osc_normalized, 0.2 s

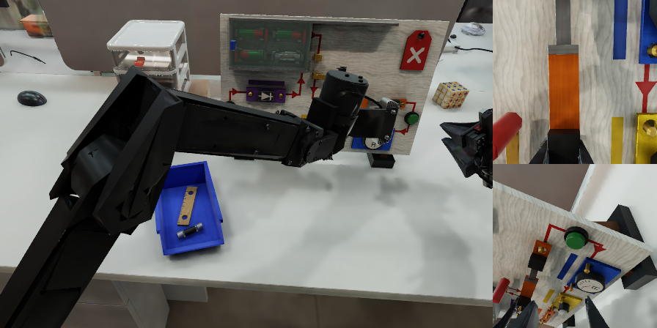R 444 -319 148, 90 37 -23, -4 -46 -89, 33. L 515 -126 161, 92 -30 -24, -25 1 -97, 20. Camera -30 33 483, 74 3 -67, 5 -100 1

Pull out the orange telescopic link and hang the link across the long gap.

[0.000, 0.000, 0.000, 0.000, 0.000, 0.000, 0.23, 0.003, 0.000, 0.003, -0.002, 0.002, -0.011, 0.82]
